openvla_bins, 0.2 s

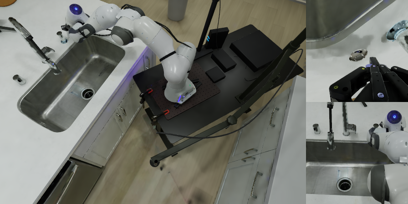R -628 -535 1323, -51 3 86, -81 31 -50, 0. Camera 1230, 0 -43 -90

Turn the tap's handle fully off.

133 145 121 136 121 113 0
